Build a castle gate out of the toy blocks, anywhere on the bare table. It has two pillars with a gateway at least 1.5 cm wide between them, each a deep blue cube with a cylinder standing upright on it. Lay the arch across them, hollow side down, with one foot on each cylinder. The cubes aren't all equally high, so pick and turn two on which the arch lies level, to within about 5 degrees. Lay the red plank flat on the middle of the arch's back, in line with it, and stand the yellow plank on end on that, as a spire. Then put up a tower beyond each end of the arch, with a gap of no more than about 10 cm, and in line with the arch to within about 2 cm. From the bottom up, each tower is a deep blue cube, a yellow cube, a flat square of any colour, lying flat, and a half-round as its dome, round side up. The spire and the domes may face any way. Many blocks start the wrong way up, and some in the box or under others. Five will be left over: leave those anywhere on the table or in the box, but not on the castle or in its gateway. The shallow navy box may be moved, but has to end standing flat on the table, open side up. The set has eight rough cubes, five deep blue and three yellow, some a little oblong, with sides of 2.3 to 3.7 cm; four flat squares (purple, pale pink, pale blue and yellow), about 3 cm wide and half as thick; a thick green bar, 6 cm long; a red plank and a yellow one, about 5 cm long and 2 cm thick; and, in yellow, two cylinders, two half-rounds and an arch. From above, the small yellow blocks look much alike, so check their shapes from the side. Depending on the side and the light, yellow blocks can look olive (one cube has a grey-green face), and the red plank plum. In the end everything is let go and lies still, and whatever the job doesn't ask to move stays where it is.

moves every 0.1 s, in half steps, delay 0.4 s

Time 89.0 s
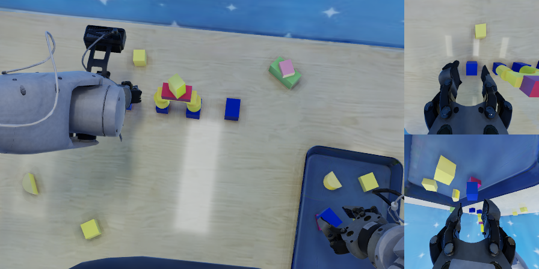C577 R556741266473591532423500436045e582606250 L457743333503589545600501490046e407630278

L511542521
L504514504
hold
hold
hold
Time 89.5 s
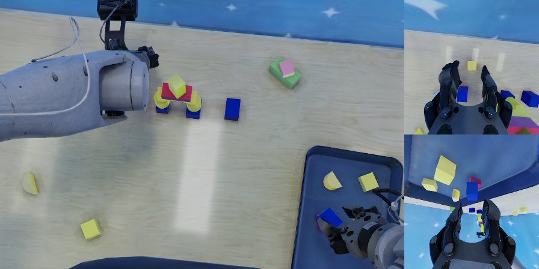C577 R556741266473591532423500436045e582606250 L464745351501581558600500499046e416639280

hold
L502514504
L501528508
L499536506
L497534506
L498528504
L498522502
L498516500500500500484
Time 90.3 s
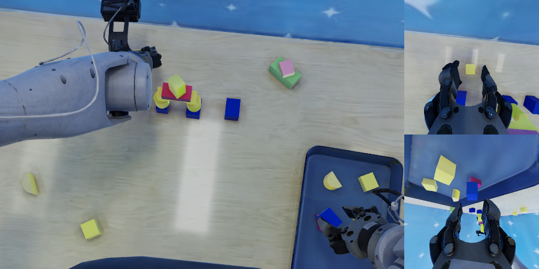C577 R556741266473591532423500436045e582606250 L465749353501581559600499499046e418642279

L498510500500500500484
L498506500500502502467
L500502500500502502476
L504480496498500500484
L509456493498500500484
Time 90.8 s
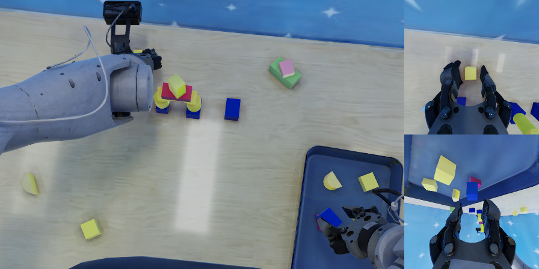C577 R556741266473591532423500436045e582606250 L465754354501581559600499499037e421646279

L523404489500502498484
L532368482
L544352483502504498490e460418503
L552356478e471426497
L555372471500504498490
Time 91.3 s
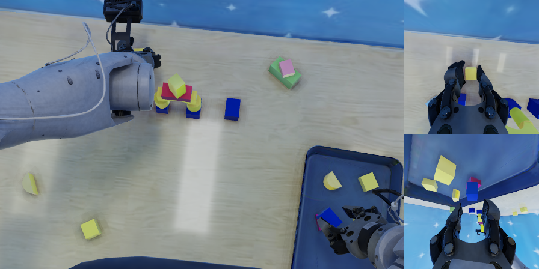C577 R556741266473591532423500436045e582606250 L465748353500581558600501498025e420642279

L555382471500506498490
L551414472
L551442472
L553472468500504498490e532468502
L553486470500506498490e538470502
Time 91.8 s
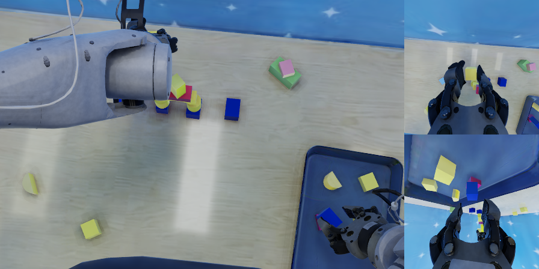C577 R556741266473591532423500436045e582606250 L476715347501581558600501496025e414624280

L545492473500506502490
L545496471
L551510468500504500490
L551526468
L549562468498504500490
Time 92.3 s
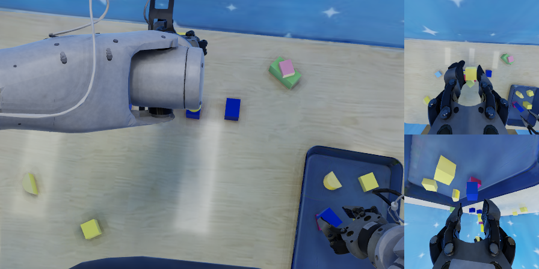C577 R556741266473591532423500436045e582606250 L488704340504581558600500493025e419616280

L545588471
L544614465496504502490e564564500
L546620464e572566494
L537612471
L531606476498502502490
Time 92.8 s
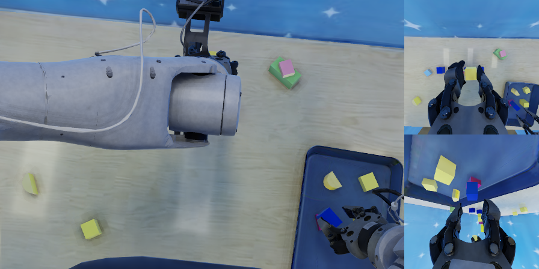C577 R556741266473591532423500436045e582606250 L501711333506580559600500490025e430620281

L522578481
L512550486
L506522497e523498493
L500508500e516488498
L496498504
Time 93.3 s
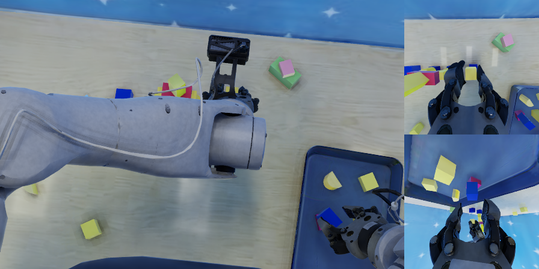C577 R556741266473591532423500436045e582606250 L511737326507581558599500488025e444636279

L498498502
hold
hold
L498510500500502500490
L498520502
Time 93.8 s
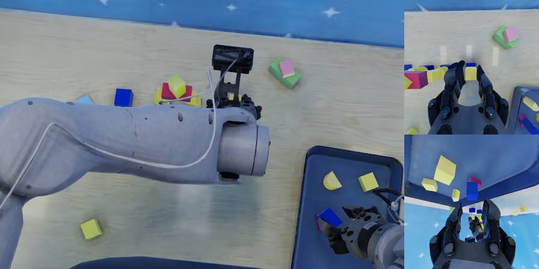C577 R556741266473591532423500436045e582606250 L512742325507582557599500488025e448638278

L498524500
L500522498
L500516498e517498494
L500512498e518492496
L500504504
L500502504
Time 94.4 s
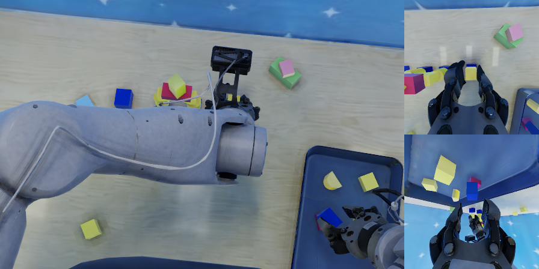C577 R556741266473591532423500436045e582606250 L512745326507581558599500487025e449640277

L500502500502500500515
L500504498500500500515
L500504496498500500513
Le508492499
Le508492499
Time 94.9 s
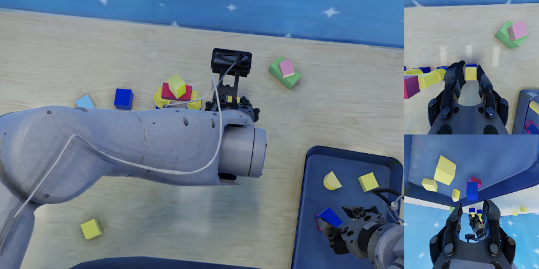C577 R556741266473591532423500436045e582606250 L512747326507581558599501487025e451639277

L500496504
hold
hold
hold
L500488498
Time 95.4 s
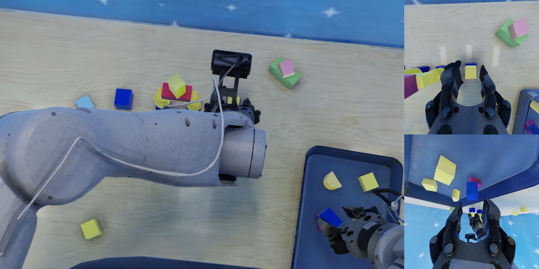C577 R556741266473591532423500436045e582606250 L512747325507582557599501487039e452639276

L499478494
L496454486
L494436481
L476440467498496498500
L458456453496490496500
L432484432490484497500e457458509
L416500419488482497500e459462507
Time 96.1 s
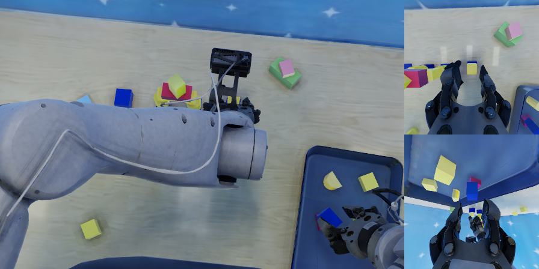C577 R556741266473591532423500436045e582606250 L511741324507581558599501487039e450634278

L395512414490480501500
L390518408488478501500
L392522400486478500505
L392522402486478498505
L390526400484476500505e435510498
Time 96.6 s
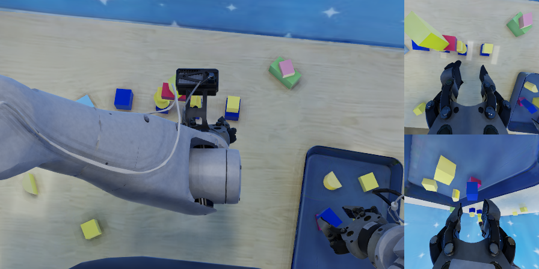C577 R556741266473591532423500436045e582606250 L496734310502584554600498500039e438625281

L390528402486476500500e435516496
L390530402486478500500
L387536399484478500500
L401534411488480501500
L414530422488482501500
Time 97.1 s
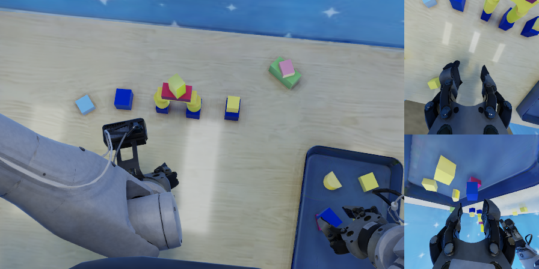C577 R556741266473591532423500436045e582606250 L469739287493589545598497521045e422626281

L441522445492488501500e456524485
L461514462494492501500e468518488
L484508480
L493504491
L499502494
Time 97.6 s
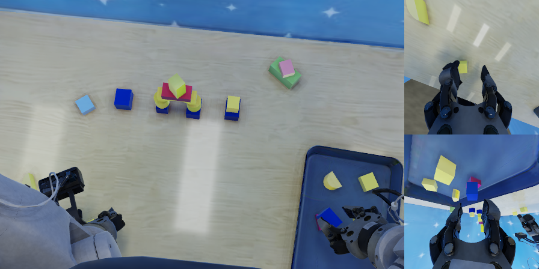C577 R556741266473591532423500436045e582606250 L446746267486593534593499538045e407632278

L500500496
L500500496
L500500496
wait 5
L498514502
L496528504
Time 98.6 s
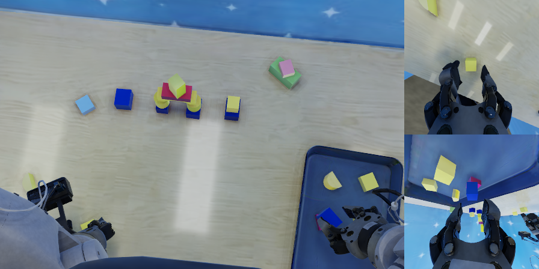C577 R556741266473591532423500436045e582606250 L443747264486594532592500540045e404634277

L497534506
L498532504
L498526504
L498522504
L500514504500502500490
L500508502500502500490
L500504502500500500468
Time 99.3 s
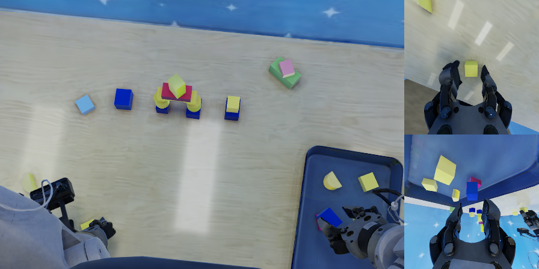C577 R556741266473591532423500436045e582606250 L442754264486594532591500541045e405638277

L500502502502500500474
L504492516502504500482
L507482527500506500482
L513464561502514500482
L520452586502520500490
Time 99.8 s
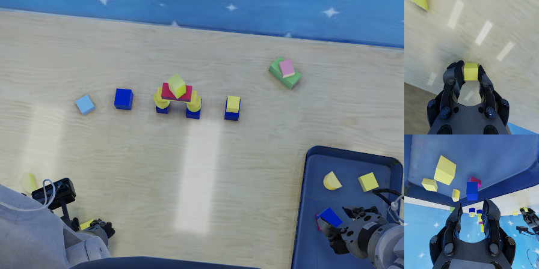C577 R556741266473591532423500436045e582606250 L442756265486594532592500540029e406638277

L526456620504524500490e486436498
L528468638504526500490e492448497
L529476646506526499490
L529478646506528499490
L527482644504530500490
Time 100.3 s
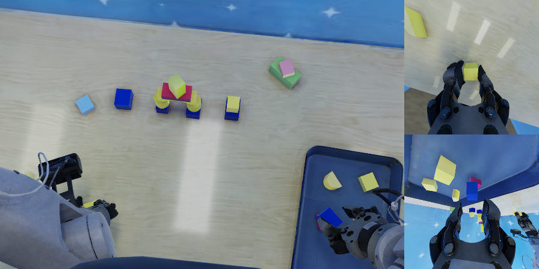C577 R556741266473591532423500436045e582606250 L445750276490594532596501529029e405629278

L525482644504530502490
L521482628504526504490e531494506
L519484611504522502490e525506505
L515492575502512500490
L510494549502508502490
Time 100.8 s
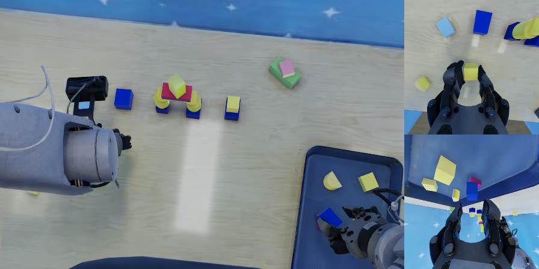C577 R556741266473591532423500436045e582606250 L453745309500594533600499503029e409619279

L505500522
L501500510
hold
hold
hold
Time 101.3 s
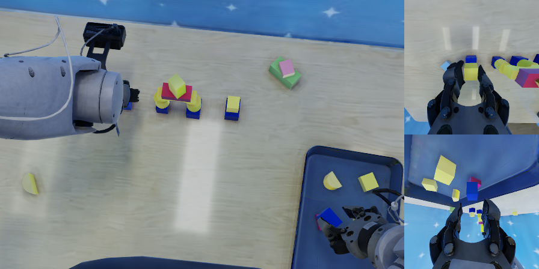C577 R556741266473591532423500436045e582606250 L457742329504594534599500489029e415619280

L500510500
L500518500
L500522498
L500520500
L500514500
L500510502
L500506504
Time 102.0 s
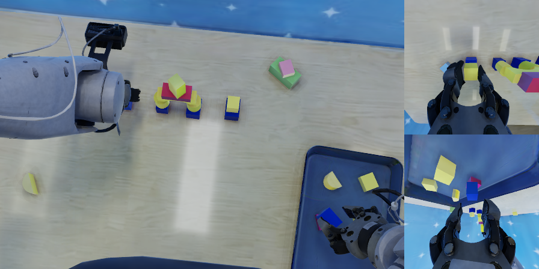C577 R556741266473591532423500436045e582606250 L457745329504594534599500488029e416620280

hold
L500502502500500498515
L500502500500500498515
L498502498500500500513
hold
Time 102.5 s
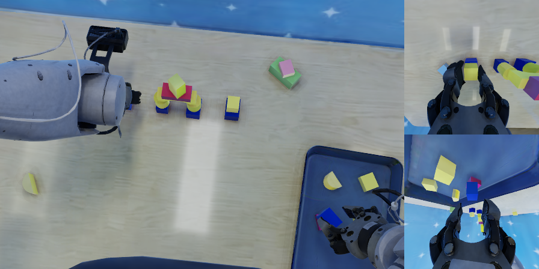C577 R556741266473591532423500436045e582606250 L457747330504594534599500488029e417623281

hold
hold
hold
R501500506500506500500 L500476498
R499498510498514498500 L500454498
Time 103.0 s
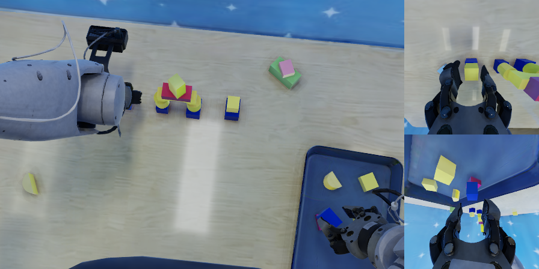C577 R556741266473591532423500436045e582606250 L457748330504594534599500488043e416622280

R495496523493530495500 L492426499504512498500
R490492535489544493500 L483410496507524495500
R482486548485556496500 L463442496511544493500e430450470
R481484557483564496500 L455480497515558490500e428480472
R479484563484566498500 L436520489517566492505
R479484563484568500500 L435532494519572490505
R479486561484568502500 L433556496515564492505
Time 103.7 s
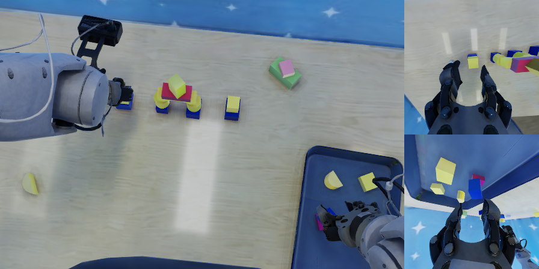C577 R556741270487594530409500459045e582605250 L455734329512592537596498473043e410612277

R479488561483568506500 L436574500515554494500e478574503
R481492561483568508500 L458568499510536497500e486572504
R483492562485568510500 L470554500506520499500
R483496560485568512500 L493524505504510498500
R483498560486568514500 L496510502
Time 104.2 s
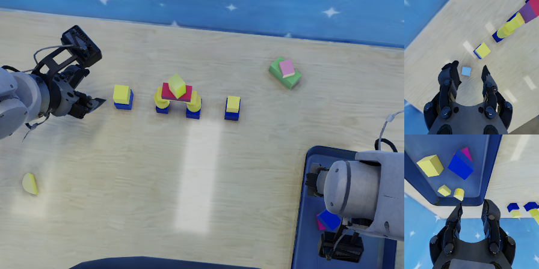C577 R552737284504599515402501521045e581606251 L444740327544583534562498422049e398615274

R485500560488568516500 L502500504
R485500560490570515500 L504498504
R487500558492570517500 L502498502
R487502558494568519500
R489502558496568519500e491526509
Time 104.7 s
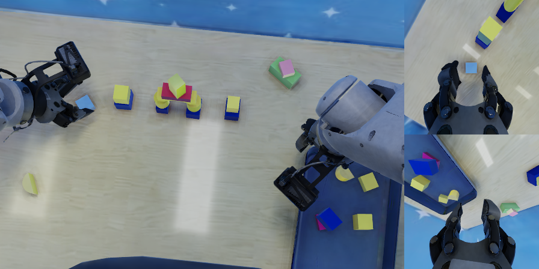C577 R549736298498600498434500575045e580614254 L438749327550581530551500414050e397625274

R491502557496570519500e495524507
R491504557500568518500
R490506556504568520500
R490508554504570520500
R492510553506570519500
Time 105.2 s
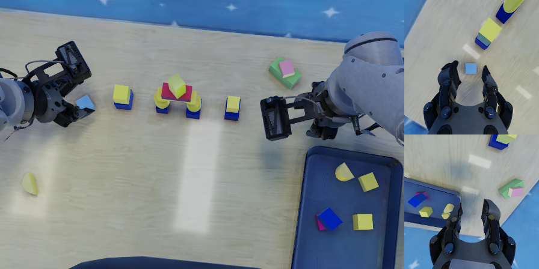C577 R545735312479598499492499600045e580622256 L439748327550581530551500414050e397625274

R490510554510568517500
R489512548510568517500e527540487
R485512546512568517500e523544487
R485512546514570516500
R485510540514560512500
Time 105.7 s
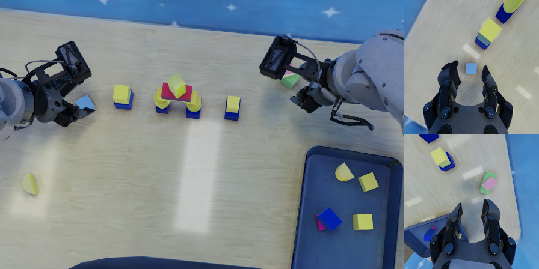C577 R542736328468592522554498584045e581629256 L439748327550581530551500414050e397625274

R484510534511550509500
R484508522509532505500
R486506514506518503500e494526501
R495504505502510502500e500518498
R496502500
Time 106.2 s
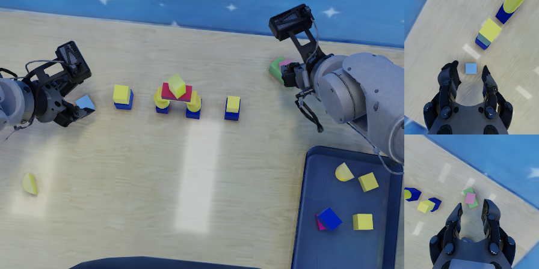C577 R541738340480584550592499538045e584637254 L439748327550581530551500414050e397625274

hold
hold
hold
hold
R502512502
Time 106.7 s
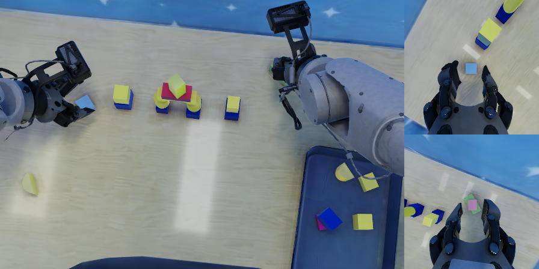C577 R539739343485582555596499527045e582641255 L439748327550581530551500414050e397625274

R500524504
R495528505
R492528503
R495522505
R494518503
R494510503500498500487
R494506501500498500487
